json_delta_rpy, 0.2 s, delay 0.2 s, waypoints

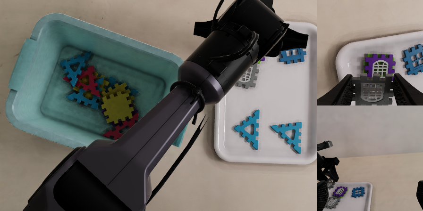R 188 -281 225, 99 11 -12, 9 -99 -12, 100. L 419 -85 72, 18 -26 -95, -13 -96 24, 45. Camera 264 103 729, 5 -6 -100, 3 -100 7

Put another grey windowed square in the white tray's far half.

{"right": {"position": {"x": 0.0, "y": 0.0, "z": 0.2}}, "left": {"position": {"x": 4.7, "y": -19.8, "z": -16.0}, "rotation": {"roll": -2.0, "pitch": -1.1, "yaw": -1.5}, "grip": 0.38}}
